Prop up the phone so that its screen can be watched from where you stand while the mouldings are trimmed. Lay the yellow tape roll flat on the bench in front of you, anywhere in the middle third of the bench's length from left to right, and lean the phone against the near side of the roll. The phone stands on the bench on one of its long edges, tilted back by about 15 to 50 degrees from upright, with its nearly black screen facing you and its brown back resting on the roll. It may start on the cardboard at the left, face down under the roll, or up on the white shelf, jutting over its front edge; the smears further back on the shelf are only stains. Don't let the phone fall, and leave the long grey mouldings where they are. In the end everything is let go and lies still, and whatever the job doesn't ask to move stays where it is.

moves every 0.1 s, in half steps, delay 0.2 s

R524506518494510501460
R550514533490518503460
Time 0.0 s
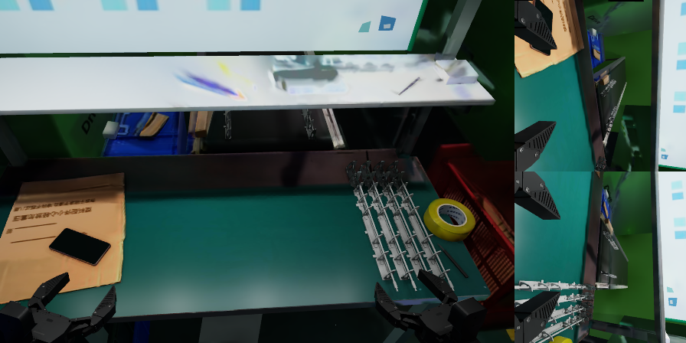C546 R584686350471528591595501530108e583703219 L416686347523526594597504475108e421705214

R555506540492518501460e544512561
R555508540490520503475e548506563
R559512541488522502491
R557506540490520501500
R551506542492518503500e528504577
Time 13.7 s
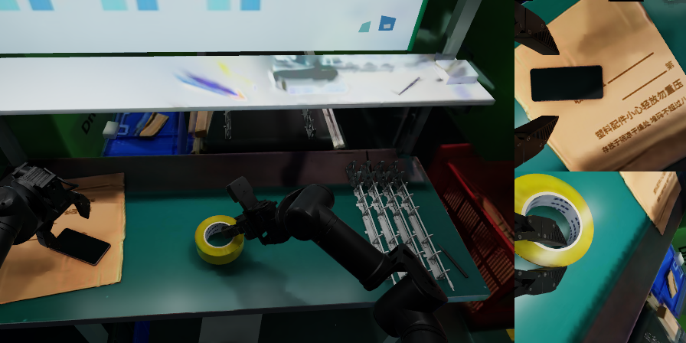C546 R487715402455577545570499571034e577668322 L379711389497600505540496591096e386652297

R494512499 L495502503496498497500
R496510501 L495500503496496499500
R496510501 L495500503
R496510501 L497500506498498500500
R494510499 L497500506496498497500
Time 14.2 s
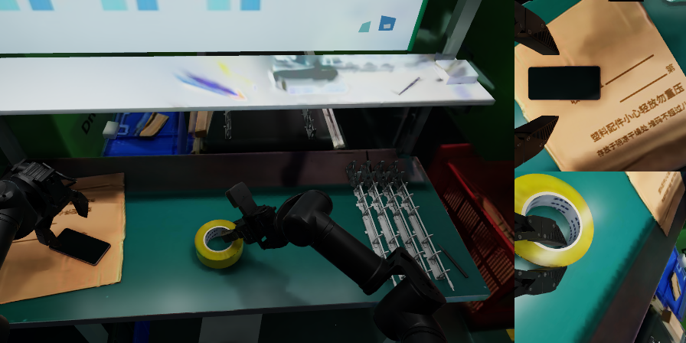C546 R487720401455577544569499572034e577670321 L377712391499600502537499593096e389650302

R496504501
L498498502
hold
hold
hold
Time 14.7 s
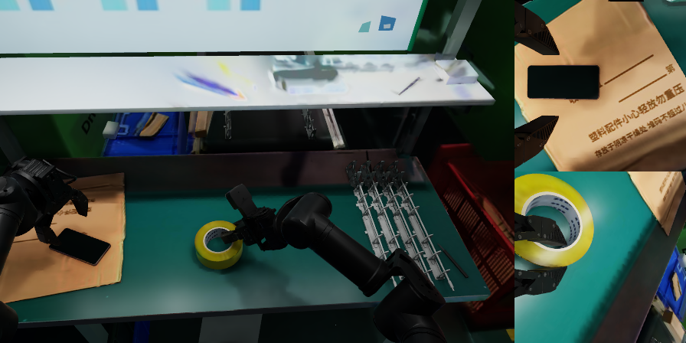C546 R486722402454577545569500572034e577670321 L377712392500600500535500594096e392648305

hold
hold
R498498498500498500523
R498498498500498500523
R500500500500500500520
R502500500500500498508
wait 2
R504502501
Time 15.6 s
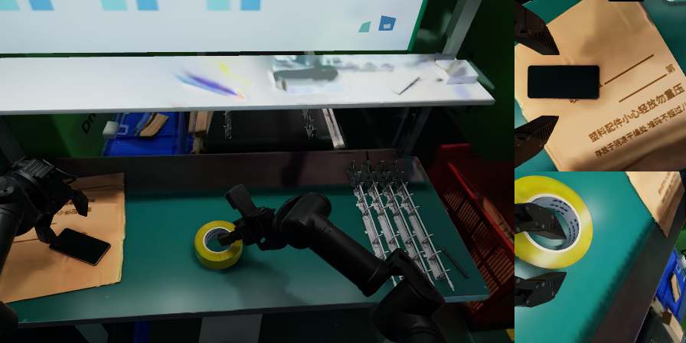C546 R485722402454577544569500572055e577670321 L377712392500600500535500594096e392648305

R504502501
R516478486 L499520496
R530456472 L497540492
R536446475 L494550485
R529454470497496508500 L496548487
R519460468496492512500 L497542492
R518468474497494508500 L497538492
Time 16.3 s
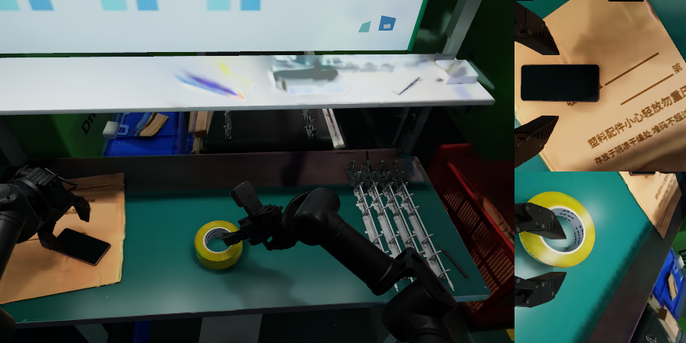C546 R490714396453577543568501573055e582669320 L377718391500600500536500593096e391651303

R511482481 L495526493
R506486483497496506500 L495522495
R505486480497494510500 L496520497
R506488487497494508500 L501520496
R504492488497496506500 L500516498
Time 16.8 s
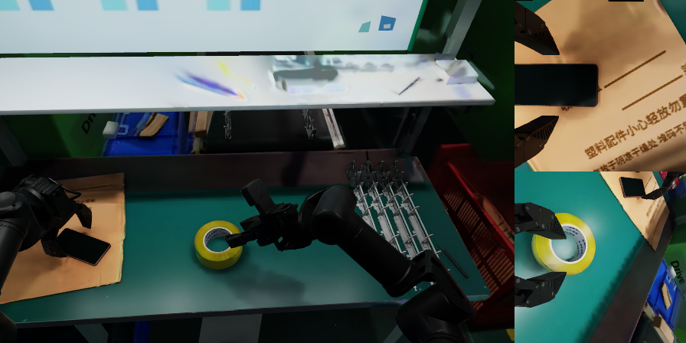C546 R491707390445574538564508577055e588668318 L376725390500600500535500594096e391653303

R503492490499496506500 L498514498
R503490490499496506500 L498514498
R505494491499498504500 L498514498
R503492490497498504500 L500514498e502516498
R503496492497498504500 L500510498e500514498
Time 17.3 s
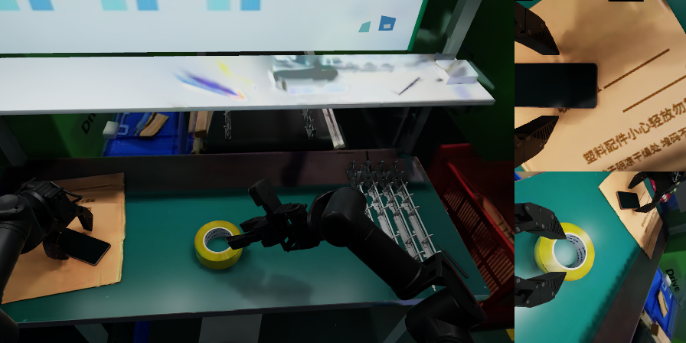C546 R492704387439571534560513579055e592668317 L376728390500600500535500594096e391654303

R504498499 L504506499500500498460
R506500501 L500504498500500500460
L500504498500500500466
L498504498500500500480
L498504498500500500479
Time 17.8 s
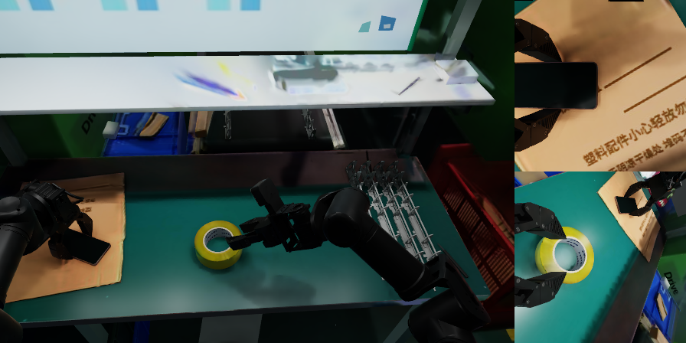C546 R492703386437571533558515580055e593668316 L376729390500600500536500593076e392656303

L498504498500500500479
L498504498
L498504498
L498504498
L498504498
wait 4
R499496492499496504490 L509474495502500500490
R498490484497494508490 L517446494506498499490
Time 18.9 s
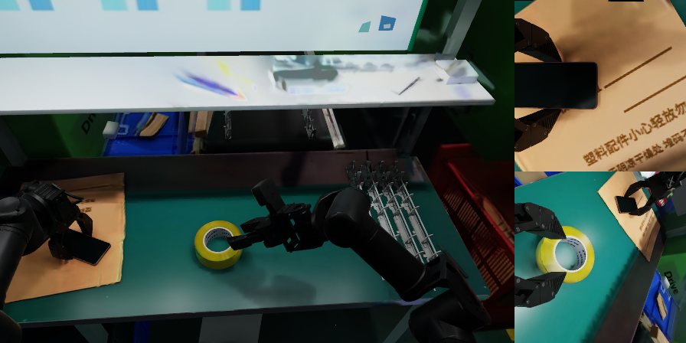C546 R492703386437571533558515580055e594668316 L376729390500600500536500593076e391656302

R500490488497496506492 L522440499508500497490
R500488486497494508500 L541450498515500496490
R499486482497492510500 L558456492521500493490
R502490488499496506500 L556466488517502494490
R500492488499496506500 L561476486519500495490
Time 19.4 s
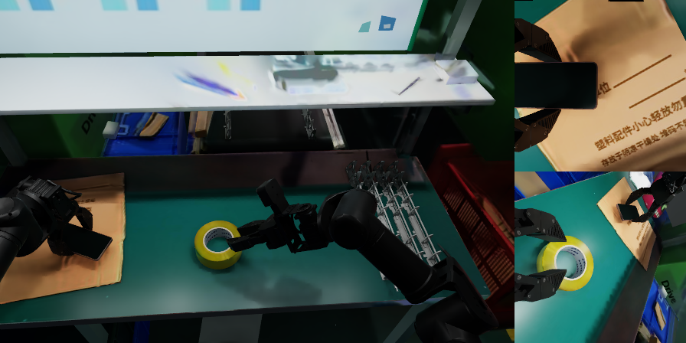C546 R491701382431567527553521583046e596668314 L382719388502600508533491594076e383654293

R498490486497494508500 L569480485523500493490
R502490488497496508500 L574482480523500493490
R501492492 L548488489513502496490
R499494490497496504500 L546488486513502496490e490508470
R498490488497494506500 L559482486521498493490e486506460
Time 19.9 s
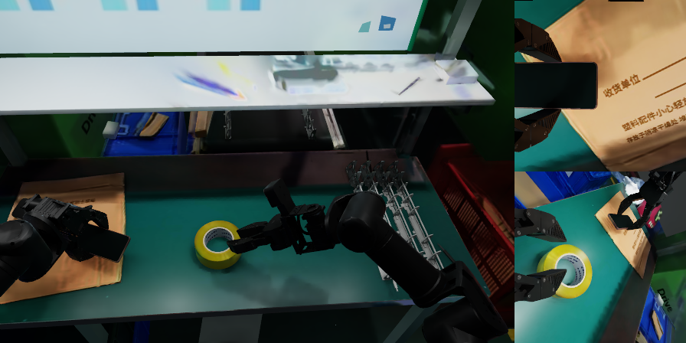C546 R492698378426563523548525584046e599668312 L397714385507596526531473591076e375653279

R500488488499496508500 L574482480525500491490
R501492492 L546488486515500496490
R501496490497496504500 L544490486512500498490
R498490488497494508500 L558482488521498495490
R499488490499496508500 L574482480523500493490
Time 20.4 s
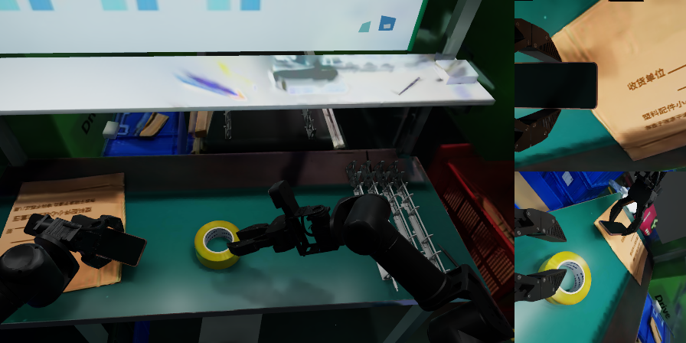C546 R491696375422560519543529586046e601669311 L410711381511590541528457586076e373653271

R501494492 L544490486513500496490
R499494490497496504500 L544490486513500496490
R498490486497494508500 L554482487523498493490
R500490488497494508500 L574484478523500493490
R501496494 L545492484512500498490e502518500
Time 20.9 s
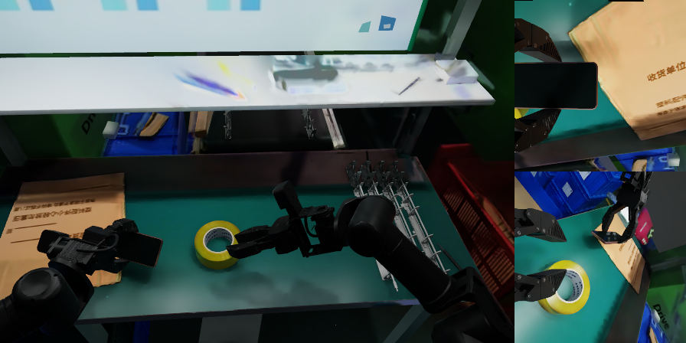C546 R491694372418556514537533587046e603669310 L423707379515581557524441577076e372652268

R501494494499498504500 L550490487515502496490
R499490490499496506500 L558482488521498493490
R500488486497494508500 L578484479521500491490
R499492492497498506500 L551492485513500494490
R501494492497498504500 L549492483513500494490
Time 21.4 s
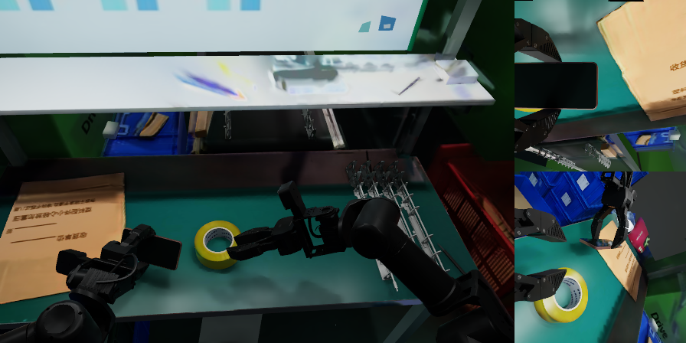C546 R491692369415552509532536588046e605669308 L437703375517569571520427566076e373657269

R500492486497494506500 L558482488523498493490
R500490488499494508500e501510492 L576488478519502493490
R501494494e501512494 L549498483511502495490e524554516
R497494492497498504500 L538496487511500495490e523550509
R495494489497498504500 L536494491511498493490
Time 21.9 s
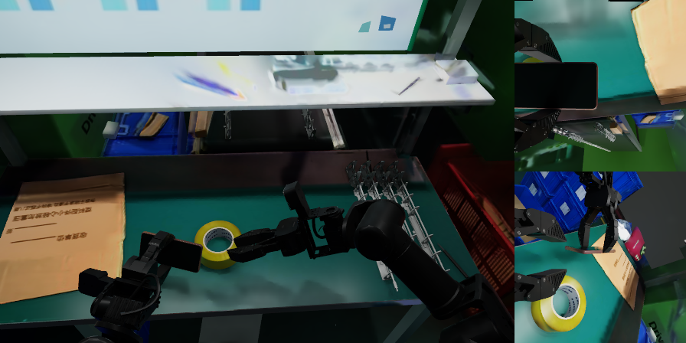C546 R491690366412548505526539588046e606670307 L451700371519556581516417553076e377668275

R497496490497498504500 L538498489509500495490
R499496492499496504500 L527496494508500497490
R501496496 L521496495507500497490
R500498498 L516492498507498497490
R498498498498500502500 L516496498e518530499
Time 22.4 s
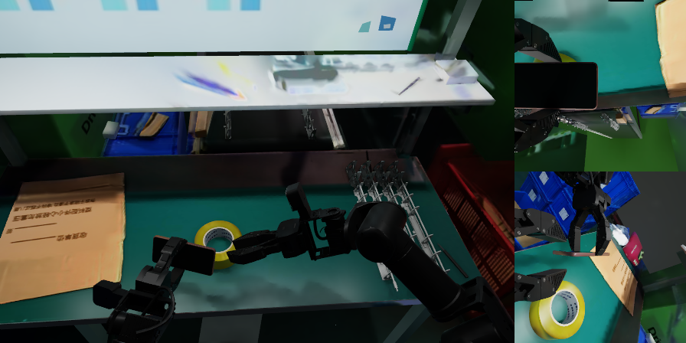C546 R491689364411545502523541588046e606671306 L458699369521548585513412547076e383677277

R498498498 L514496498504500499490e515530494
R500498498 L512494500506500499490
R500498498500498502500 L512494500506500499490
L510496499
L504498501
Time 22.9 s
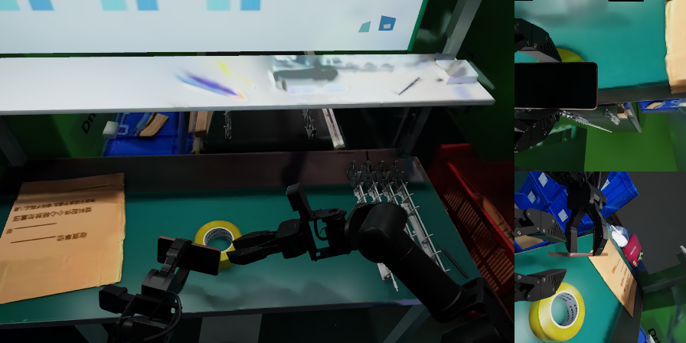C546 R490688363410544501522542588046e607671306 L462697368521544588511410542076e386683277

L502496500e505510495
L502494502e505508495
L502496502
L500494502
L502494502
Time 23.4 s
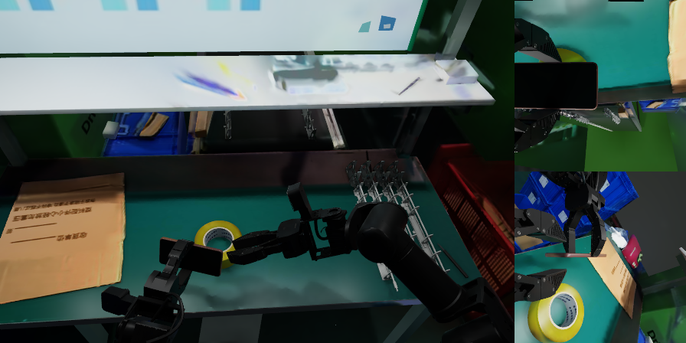C546 R490688363410543501521542588046e607671306 L463698368521543588511410542076e387685277

L502494502
L502494502
L502494502
L502494502
L502494502
L502494502
L502494502
L502494502
L500496502
L500496502
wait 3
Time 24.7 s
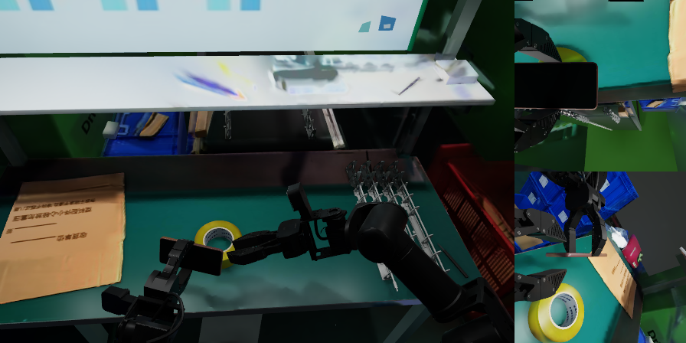C546 R490688363410543501521542588046e607671306 L463697368521543588511410541076e388685277

R478510499
R460518498
R455518492
R470512496
R476508499
R478508499
R478508497
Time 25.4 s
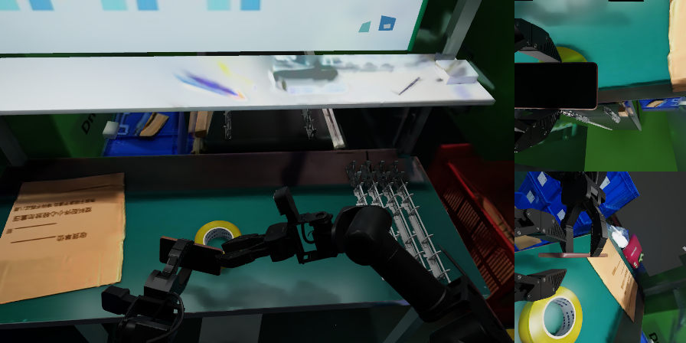C546 R484691363410544501521542588046e602674307 L463697368521543588511410541076e388685277

R482506499
R484506498
R486504498
R486504498
R486506500
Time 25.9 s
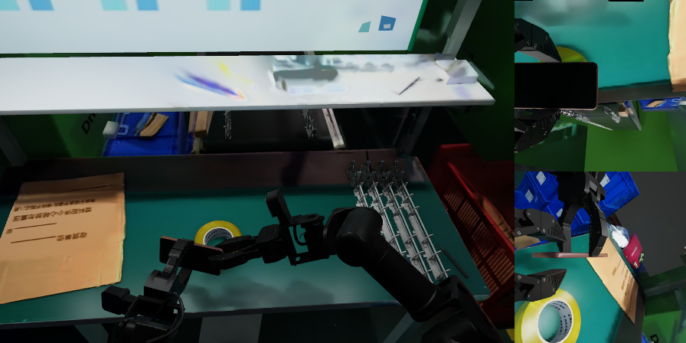C546 R479693363410544501522542588046e599675309 L463697368521543588511410541076e388685277

R490504499
R494500499498500500460
R496498499498500500460
R498498500500500500465
R498496500502500500484
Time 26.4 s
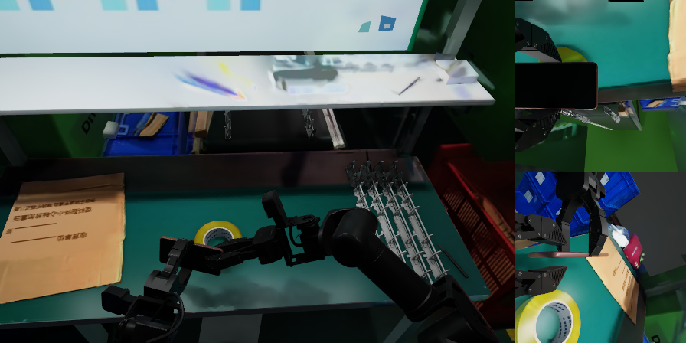C546 R477694363410544501522543588036e598676309 L463697368521543588511410541076e388685277

R498498500502500500492
R498498500500500500492
R500498500500500500492
R500498500
R498496500
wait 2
L500500500500500500524
L500500500500500500524
L500500500500500500521
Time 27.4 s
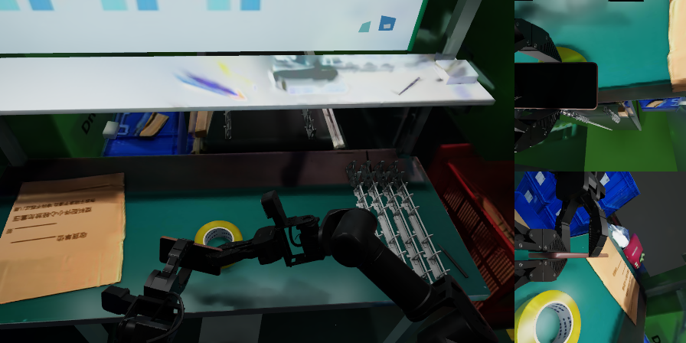C546 R477695363410544501522543588009e598676309 L463697368521543588511410541077e388685277

R498496502 L500502500500500500509
R500496502
hold
L500504498
L500504498
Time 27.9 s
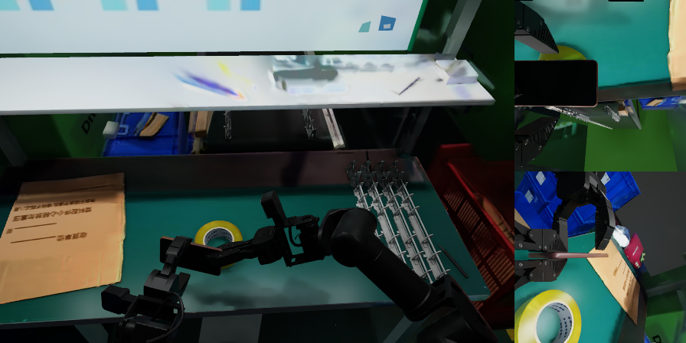C546 R477695363410544501522543588009e598676309 L463696368521542588511409540100e387684276

R510504503502496502492 L491494479
R519510507502492502492 L484486459500500502500
R538528514500486498492 L472488458501504508500
R550536517500482498492 L463494462502506512500
R555546526500484498492 L454496471504506517500e450440442
R551552525500482498492 L453504477503508521500e452426443
R538544519498486498492 L460502484502506516500
